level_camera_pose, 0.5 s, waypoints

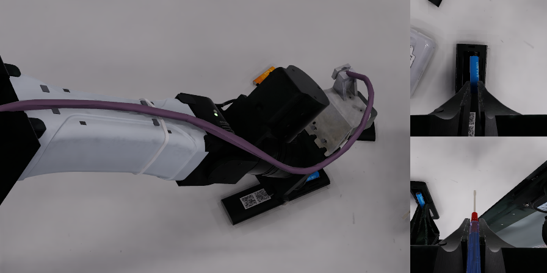R 272 572 297, -11 99 -7, 47 -1 -88, 13. L 124 654 349, 61 72 32, 47 0 -88, 9. Camera 696, 0 85 53, 100 0 0
R568643324489599493547499412013 L531664337561572532547500412009

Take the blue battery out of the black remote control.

R568643324489599493547499412000 L532658337565569533546500411002
